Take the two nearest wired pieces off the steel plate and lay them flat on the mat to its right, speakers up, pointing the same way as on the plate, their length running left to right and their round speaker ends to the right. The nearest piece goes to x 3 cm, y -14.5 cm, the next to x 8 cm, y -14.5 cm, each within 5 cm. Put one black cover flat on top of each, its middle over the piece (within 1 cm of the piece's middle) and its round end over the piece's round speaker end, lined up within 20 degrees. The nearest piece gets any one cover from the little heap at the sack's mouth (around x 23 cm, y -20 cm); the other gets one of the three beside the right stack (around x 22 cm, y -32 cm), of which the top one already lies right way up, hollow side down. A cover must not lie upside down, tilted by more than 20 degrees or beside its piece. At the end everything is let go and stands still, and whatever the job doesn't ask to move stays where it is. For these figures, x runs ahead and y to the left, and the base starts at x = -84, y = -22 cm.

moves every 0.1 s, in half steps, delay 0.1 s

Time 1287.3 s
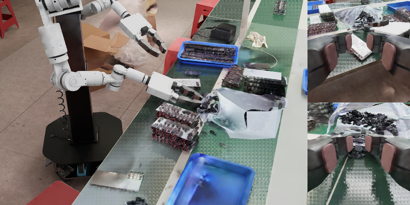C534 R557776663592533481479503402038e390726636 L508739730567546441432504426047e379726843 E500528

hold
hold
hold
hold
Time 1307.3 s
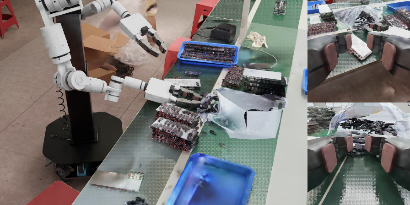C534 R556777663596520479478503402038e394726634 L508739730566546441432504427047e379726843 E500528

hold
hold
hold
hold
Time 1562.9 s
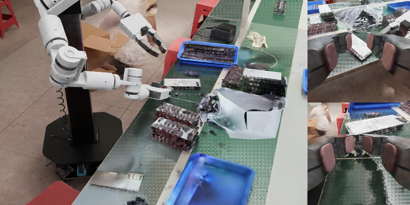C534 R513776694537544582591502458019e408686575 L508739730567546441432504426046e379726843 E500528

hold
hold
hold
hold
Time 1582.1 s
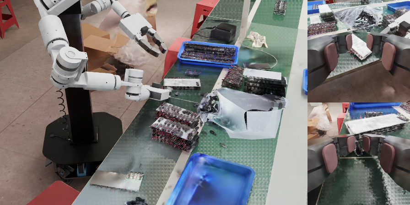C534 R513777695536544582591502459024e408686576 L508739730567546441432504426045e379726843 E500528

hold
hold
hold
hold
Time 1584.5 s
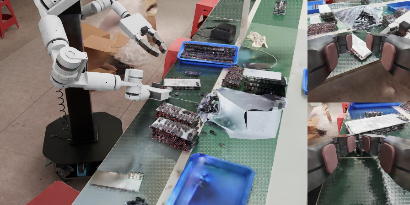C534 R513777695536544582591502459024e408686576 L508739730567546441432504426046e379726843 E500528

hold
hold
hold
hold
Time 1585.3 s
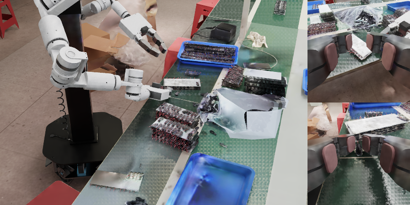C534 R513777695536544582591502459024e408686576 L508739730567546441432504426047e379726843 E500528

hold
hold
hold
hold
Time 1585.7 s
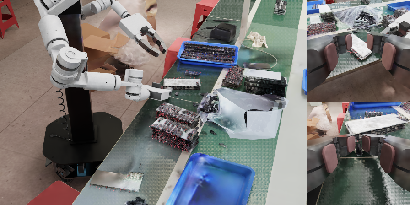C534 R513777695536544582591502459024e408686576 L508739730567546441432504426046e379726843 E500528

hold
hold
hold
hold
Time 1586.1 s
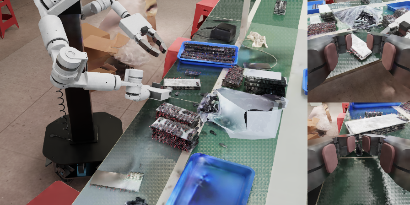C534 R513777695536544582591502459024e408686576 L508739730567546441432504426047e379726843 E500528

hold
hold
hold
hold
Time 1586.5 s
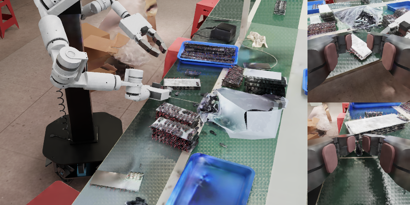C534 R513777695536544582591502459024e408686576 L508739730567546441432504426048e379726843 E500528

hold
hold
hold
hold
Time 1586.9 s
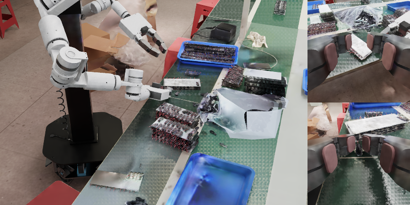C534 R513777695536544582591502459024e408686576 L508739730567546441432504426048e379726843 E500528

hold
hold
hold
hold
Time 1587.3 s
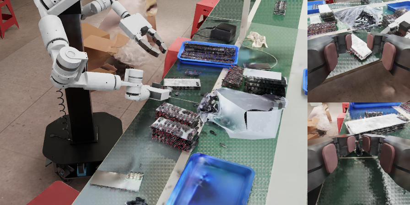C534 R513777695536544582591502459024e408686576 L508739730567546441432504426047e379726843 E500528

hold
hold
hold
hold
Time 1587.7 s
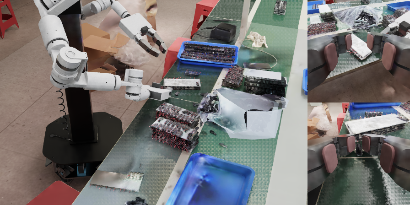C534 R513777695536544582591502459024e408686576 L508739730567546441432504426048e379726843 E500528

hold
hold
hold
hold
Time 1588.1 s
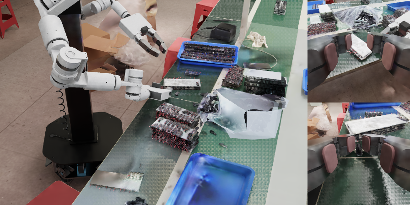C534 R513777695536544582591502459024e408686576 L508739730567546441432504426048e379726843 E500528

hold
hold
R500498500500500500515
R500498500500500500515
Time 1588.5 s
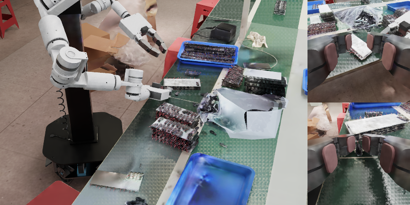C534 R513777695536544582591502459029e408686576 L508739730567546441432504426047e379726843 E500528

R498488498500500500506
R497478496
R497474490
R498474488
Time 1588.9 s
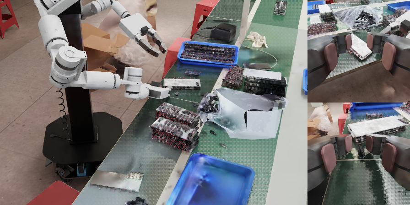C534 R512774695535544583591503460041e408685575 L508739730567546441432504426047e379726843 E500528

R497478492
R499490496
hold
hold
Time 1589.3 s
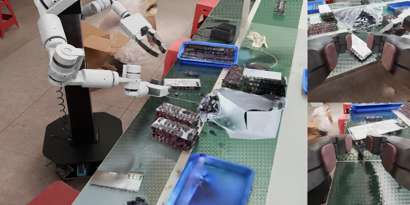C534 R512771694535544583591503460041e407683573 L508739730567546441432504426046e379726843 E500528

hold
hold
hold
hold
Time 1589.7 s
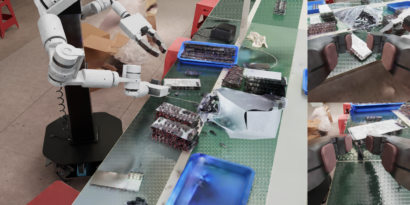C534 R512771694535544583591503460041e407683573 L508739730567546441432504426046e379726843 E500528

hold
hold
hold
hold
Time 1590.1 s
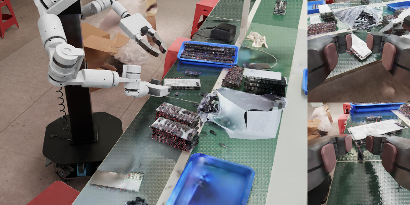C534 R512771694535544583591503460041e407683573 L508739730567546441432504426046e379726843 E500528

hold
hold
hold
hold
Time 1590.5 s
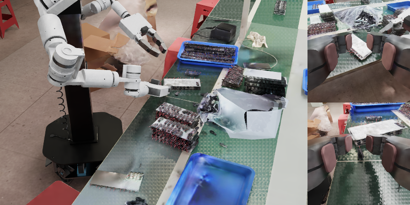C534 R512771694535544583591503460041e407683573 L508739730567546441432504426046e379726843 E500528

hold
hold
hold
hold
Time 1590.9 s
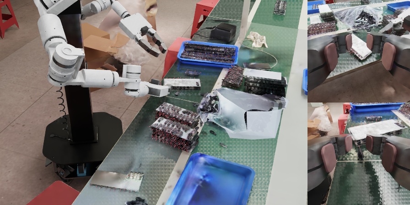C534 R512771694535544583591503460041e407683573 L508739730567546441432504426045e379726843 E500528

hold
hold
hold
hold
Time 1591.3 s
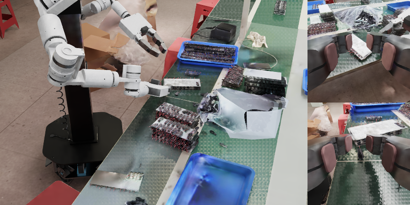C534 R512771694535544583591503460041e407683573 L508739730567546441432504426045e379726843 E500528

hold
hold
hold
hold
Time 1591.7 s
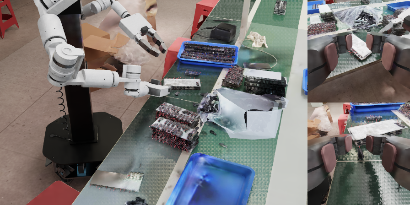C534 R512771694535544583591503460041e407683573 L508739730567546441432504426045e379726843 E500528

hold
hold
hold
hold
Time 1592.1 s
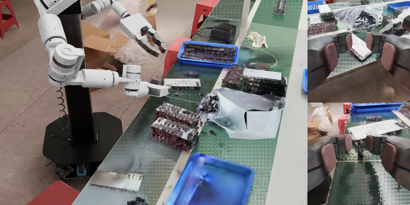C534 R512771694535544583591503460041e407683573 L508739730567546441432504426045e379726843 E500528

hold
hold
hold
hold
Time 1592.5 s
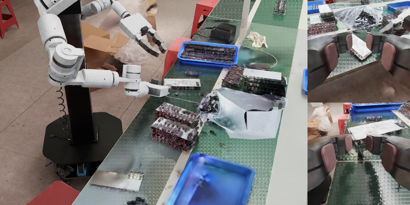C534 R512771694535544583591503460041e407683573 L508739730567546441432504426045e379726843 E500528

hold
hold
hold
hold
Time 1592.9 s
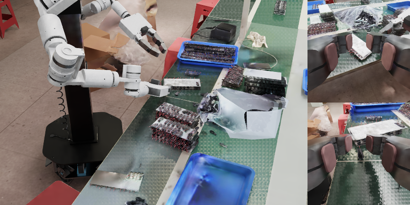C534 R512771694535544583591503460041e407683573 L508739730567546441432504426046e379726843 E500528

hold
hold
hold
hold
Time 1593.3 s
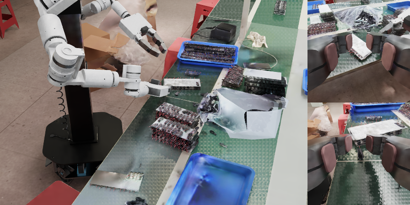C534 R512771694535544583591503460041e407683573 L508739730567546441432504426046e379726843 E500528

hold
hold
hold
hold
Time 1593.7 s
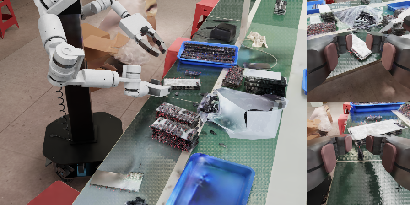C534 R512771694535544583591503460041e407683573 L508739730567546441432504426046e379726843 E500528

hold
hold
hold
hold
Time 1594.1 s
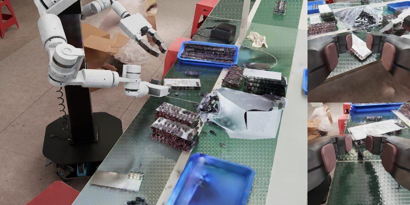C534 R512771694535544583591503460041e407683573 L508739730567546441432504426046e379726843 E500528

hold
hold
hold
hold
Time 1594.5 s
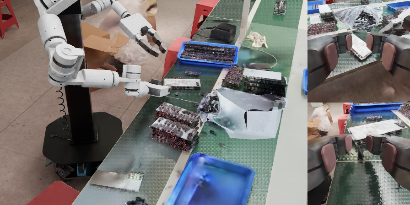C534 R512771694535544583591503460041e407683573 L508739730567546441432504426047e379726843 E500528

hold
hold
hold
hold
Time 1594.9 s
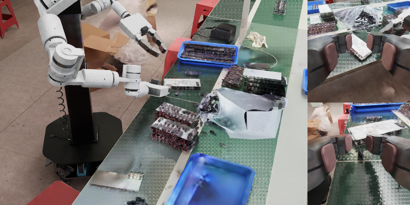C534 R512771694535544583591503460041e407683573 L508739730567546441432504426046e379726843 E500528

hold
hold
hold
hold
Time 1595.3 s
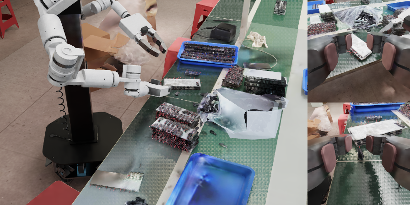C534 R512771694535544583591503460041e407683573 L508739730567546441432504426047e379726843 E500528

hold
hold
hold
hold
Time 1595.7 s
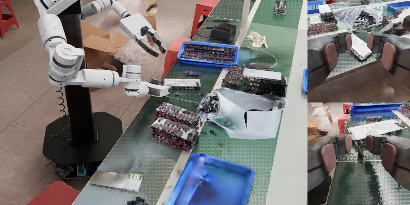C534 R512771694535544583591503460041e407683573 L508739730567546441432504426048e379726843 E500528

hold
hold
hold
hold
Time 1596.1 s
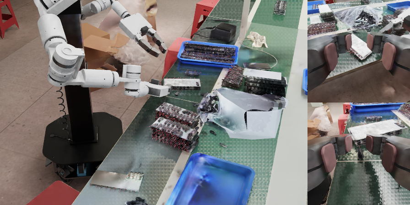C534 R512771694535544583591503460041e407683573 L508739730567546441432504426048e379726843 E500528

hold
hold
hold
hold
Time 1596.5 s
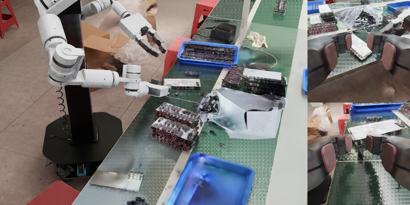C534 R512771694535544583591503460041e407683573 L508739730567546441432504426048e379726843 E500528

hold
hold
hold
hold
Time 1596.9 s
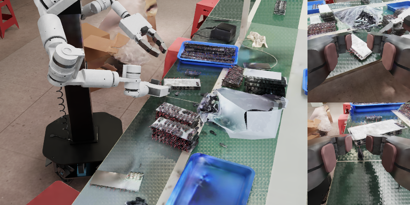C534 R512771694535544583591503460041e407683573 L508739730567546441432504426047e379726843 E500528

hold
hold
hold
hold
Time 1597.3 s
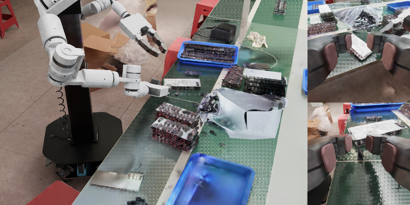C534 R512771694535544583591503460041e407683573 L508739730567546441432504426047e379726843 E500528

hold
hold
hold
hold
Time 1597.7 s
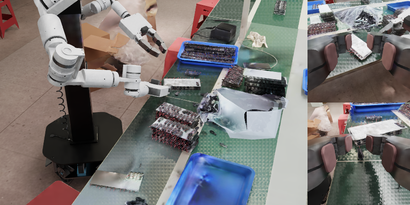C534 R512771694535544583591503460041e407683573 L508739730567546441432504426047e379726843 E500528

hold
hold
hold
hold
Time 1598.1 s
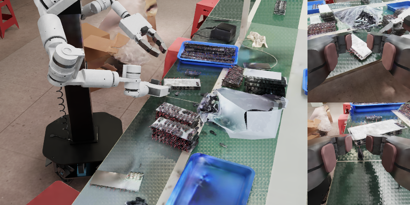C534 R512771694535544583591503460041e407683573 L508739730567546441432504426046e379726843 E500528

hold
hold
hold
hold
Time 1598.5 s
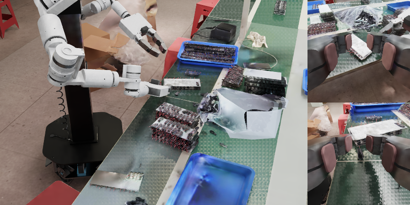C534 R512771694535544583591503460041e407683573 L508739730567546441432504426046e379726843 E500528

hold
hold
hold
hold
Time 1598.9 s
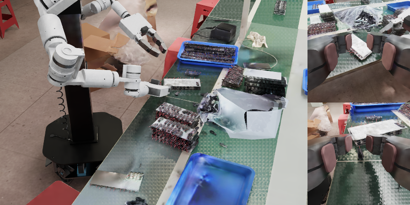C534 R512771694535544583591503460041e407683573 L508739730567546441432504426046e379726843 E500528

hold
hold
hold
hold
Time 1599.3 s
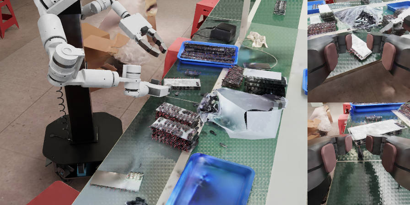C534 R512771694535544583591503460041e407683573 L508739730567546441432504426045e379726843 E500528

hold
hold
hold
hold
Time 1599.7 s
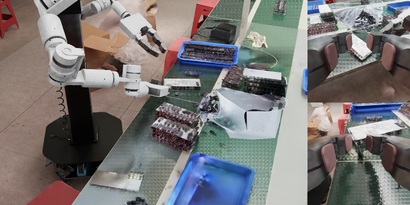C534 R512771694535544583591503460041e407683573 L508739730567546441432504426045e379726843 E500528

hold
hold
hold
hold
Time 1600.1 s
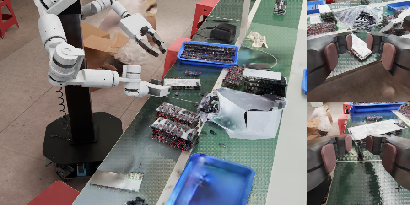C534 R512771694535544583591503460041e407683573 L508739730567546441432504426045e379726843 E500528

hold
hold
hold
hold
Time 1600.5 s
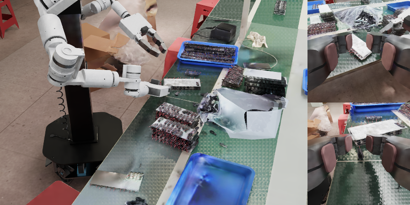C534 R512771694535544583591503460041e407683573 L508739730567546441432504426045e379726843 E500528

hold
hold
hold
hold
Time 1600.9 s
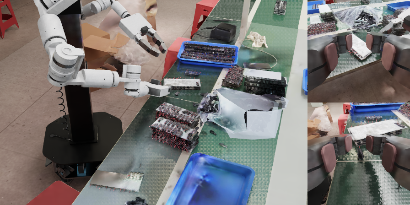C534 R512771694535544583591503460041e407683573 L508739730567546441432504426045e379726843 E500528

hold
hold
hold
hold
